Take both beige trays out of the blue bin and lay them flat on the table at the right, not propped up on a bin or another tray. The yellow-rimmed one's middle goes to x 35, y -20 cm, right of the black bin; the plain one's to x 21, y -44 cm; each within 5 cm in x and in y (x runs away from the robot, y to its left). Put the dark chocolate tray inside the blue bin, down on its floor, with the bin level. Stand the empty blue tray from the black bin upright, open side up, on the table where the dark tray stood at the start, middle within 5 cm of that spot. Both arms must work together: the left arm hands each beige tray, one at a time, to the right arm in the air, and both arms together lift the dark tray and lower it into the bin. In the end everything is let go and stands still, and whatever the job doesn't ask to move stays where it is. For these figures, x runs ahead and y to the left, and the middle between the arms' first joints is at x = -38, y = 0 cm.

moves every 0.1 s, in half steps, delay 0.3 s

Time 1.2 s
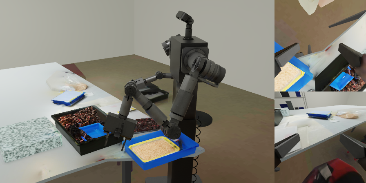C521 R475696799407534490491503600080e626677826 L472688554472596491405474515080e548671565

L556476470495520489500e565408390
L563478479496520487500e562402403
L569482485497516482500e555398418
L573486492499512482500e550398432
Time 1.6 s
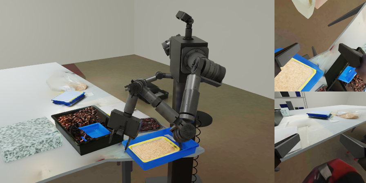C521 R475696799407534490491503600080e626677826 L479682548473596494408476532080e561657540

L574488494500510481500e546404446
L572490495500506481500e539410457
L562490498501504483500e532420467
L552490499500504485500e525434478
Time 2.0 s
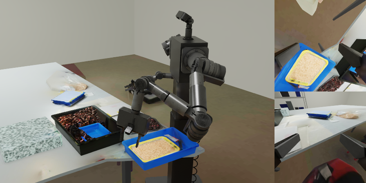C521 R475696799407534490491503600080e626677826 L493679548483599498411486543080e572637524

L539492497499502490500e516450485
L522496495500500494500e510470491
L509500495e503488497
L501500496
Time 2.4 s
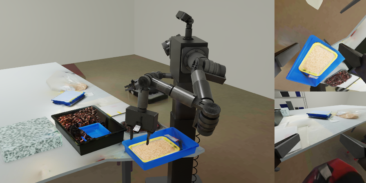C521 R475696799407534490491503600080e626677826 L505677549494600500411495545080e578623517

hold
hold
hold
L501502498e500500500
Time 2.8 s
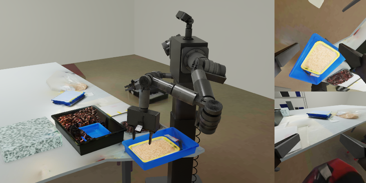C521 R475696799407534490491503600080e626677826 L507677549497600501411497545080e580620516

L506504494e506500498
L514506490499498498500e512498498
L520512483e518496497
L523514480499498496500e524496497
L532518475498498494500e529494498
L534518473498498494500e532490496
L539518469498498494500e534486496
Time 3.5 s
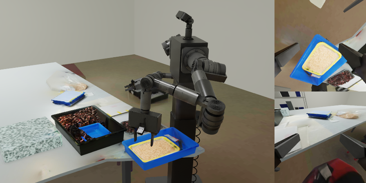C521 R475696799407534490491503600080e626677826 L510678547498600500410498544080e583619516

L539516469496500493500e535482498
L539516469494502494500e530478497
L537512472494504494500e529474498
L539512476495506491500e525470499
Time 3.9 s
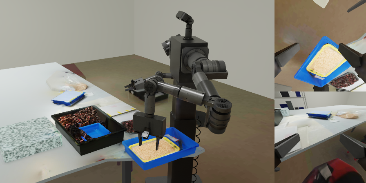C521 R475696799407534490491503600080e626677826 L516681541501600499410501543080e590617515

L532510482496508493500e518470499
L528510487494510494500e513468500
L526512496493514492500e504468499
L521514506496518493500e496472501
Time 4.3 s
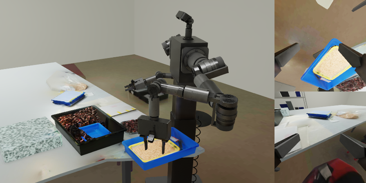C521 R475696799407534490491503600080e626677826 L523683536504600496412505546080e595612515

L515514514498520492500e490476501
L513518523500520492500e482480501
L506518534502522493500e480486502
L507522542504524493500e476490503
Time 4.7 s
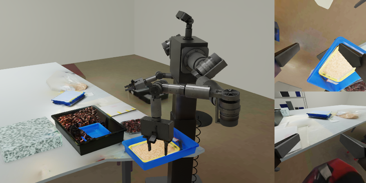C521 R475696799407534490491503600080e626677826 L526684536507599492417510555080e596606515

L506522546506524494500e476498503
L508526554508522493500e476508503
L512530559510520493500e476514503
L515532562513522494500e476516503
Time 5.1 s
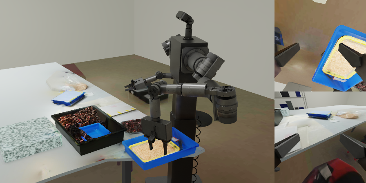C521 R475696799407534490491503600080e626677826 L527688544509599493428511568080e591603515

L514528560511520495500e480516502
L513524557511516495500e480518504
L514522554511514496500e484518503
L514518546511512496500e489516504
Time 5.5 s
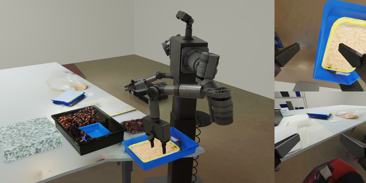C521 R475696799407534490491503600080e626677826 L529693556512599499439508579080e587605516

L511514536510510497500e490514503
L508512527506506498500e492512502
L505508517e494508502
L502502508e496504501
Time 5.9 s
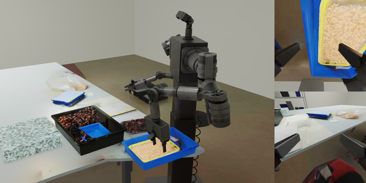C521 R475696799407534490491503600080e626677826 L531696566514599506448502585080e584608516

L501500502
hold
hold
hold
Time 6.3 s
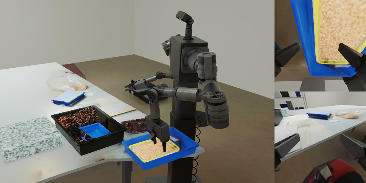C521 R475696799407534490491503600080e626677826 L532697569515599508449501586080e583609517

L500500500500502500460
L500500500502502499460
L500500500500500500468
L500500500500500500484
L502500499500500500493
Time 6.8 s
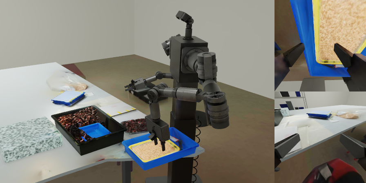C521 R475696799407534490491503600080e626677826 L532697569515599508450500586053e583610517

hold
hold
hold
hold
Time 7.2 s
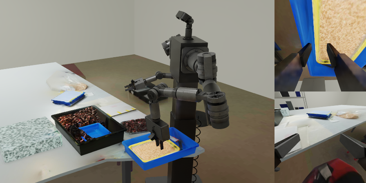C521 R475696799407534490491503600080e626677826 L532697569515599508450501586030e584610517

L500502500
L498506499499500502500
L497518497493502512500
L496528495489502518500
L513544502491500513500
L516552505495500510500
L516550505
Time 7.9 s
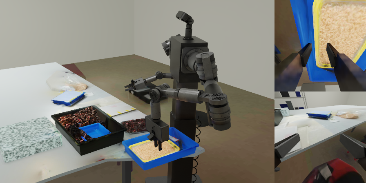C521 R475696799407534490491503600080e626677826 L529699567507600504450500587030e586613517

L515542508
L507526502
L502518501
L500508500
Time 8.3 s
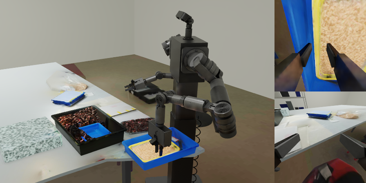C521 R475696799407534490491503600080e626677826 L530707567500600500450500587030e592624518

hold
hold
hold
L500502500
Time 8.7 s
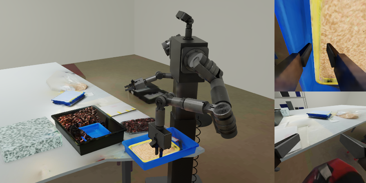C521 R475696799407534490491503600080e626677826 L530710567500600500450500587030e592625519

L500504500
L502504499500500500471
L500502500500500500471
L500500500500500500490
L501500502500500500490
L500500500500500500490
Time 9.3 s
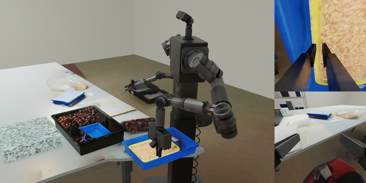C521 R475696799407534490491503600080e626677826 L530710568500600500450500587012e592625519

R496498499499500498500
R493496496498500494500
R471484480494496481500
R450472465493494469500 Le503516503
R426452456490494461491e284594443 L500492500e503516503
R409436448485494459491e209576438 L503488503
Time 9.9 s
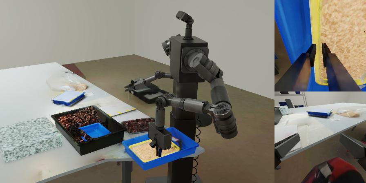C521 R475698798409540489490504599080e620680824 L530710568500600500450500587012e592626519

R403426438482492455491e174532447 L496468499
R398416433483492459493e186480452 L489450497
R434428422477490465491 L478428496
R469440405470488470493 L470410497
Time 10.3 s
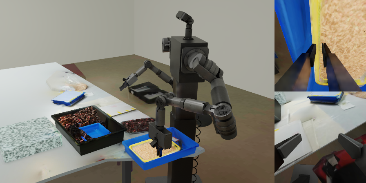C521 R463693788429568481489516598071e580693816 L531709568501600500450501587012e592627519

R506458389466488471491 L456410513499504504490e445522511
R528462380463488474492 L449418526499506504490e424530517
R538466378459488477491 L440444564501512502490
R543470374459488475493 L429464595501518504490
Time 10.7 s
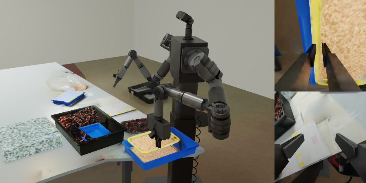C521 R455682771454580463489537592061e536688804 L528694567502600499450502587012e587627519

R545474373458488473491 L425476617503522503490
R547472373458488473492 L426482621502522501490
R547474379461488474491e521494439 L427484625502522501490
R544474384463488476493e527498450 L429484624502522501490
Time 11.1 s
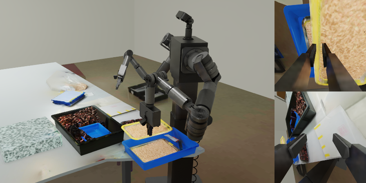C521 R463676746473573437492564577050e532684787 L516684581501600499458502591012e565633527

R534486419473490481495 L436486624502524501490
R526490440481492485500 L441488627502524501490
R512494471491498492500 L452494632502522499490
R503498491e501510525 L461498633500522500490
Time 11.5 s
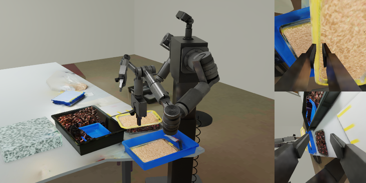C521 R471670722490556418499583556040e536683775 L502681606502600500472501596012e538636543

Re498514536 L466500636500524500490
R500506506 L467498640502524499490
L470498635502522501490
L473500630502522501490
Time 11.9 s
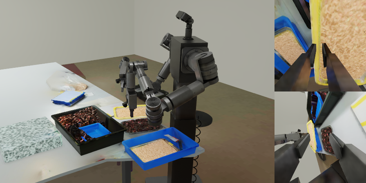C521 R474668716495550413502587550039e538683772 L492681631502600499488501599012e519634565

Re497508526 L480500598502518499490
Re497508530 L488498569502512499490e480478558
R499506504 L494498535e490484528
L500496513
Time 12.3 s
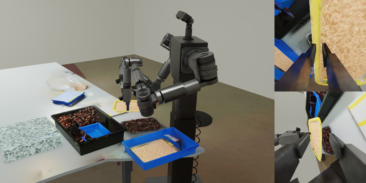C521 R474669716495550414503587550039e537684775 L486682657501600499504501600012e509630585

L503498503
L503498503
L501498504
hold
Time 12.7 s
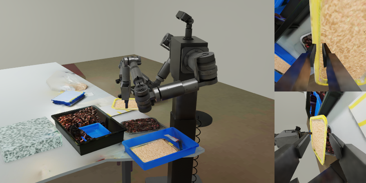C521 R474669716495551414502586550039e537685777 L484682663501600499507500600012e507628591

hold
hold
hold
hold
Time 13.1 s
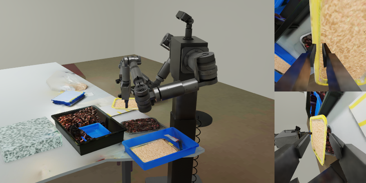C521 R474669716495550414502586550039e537685778 L484681663501600500507500600012e507628592

R507504496
R516508491
R540522473
R559534461499502498500
R569540454e581528506
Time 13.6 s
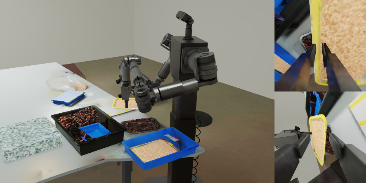C521 R475670716495551414503586550039e539685778 L484681664501600500507500600012e507628592

R571540453497500497500e582526515
R554542458499500498493
R535534458499500498493
R520520464499498498495e519506509
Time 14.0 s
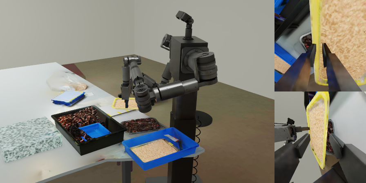C521 R486676707494549413504587549039e552689776 L484681664501600500507500600012e507628592

R511514474e504506520
R503510491502500499469
R502504499502500499469
R500500500500500500488
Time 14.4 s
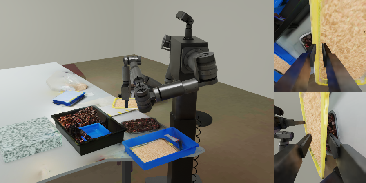C521 R493682699495549413505587548032e561692777 L484681664501600500507500600012e507628592

R500500500500500500489
R500500500500500500489
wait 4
L500502500500500500518
L500500500500500500518
L500500500499500498508
hold
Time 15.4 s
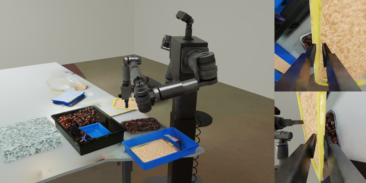C521 R493683699495550413505587549013e561692778 L484681663501600500507500600016e507628592

hold
hold
L500492500
L500484500
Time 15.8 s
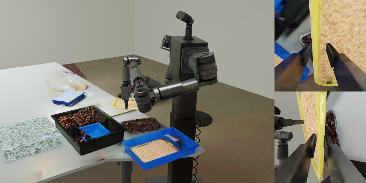C521 R493683699495550413505587549013e561692778 L484681664502600500507500600029e507628592

L499462498
Re492504523 L501440496
R494498508500504500490e494506529 L507452467499494502500
R489502518502506501490 L512470436499488502500
R467498543501522502490 L520498400500482500500
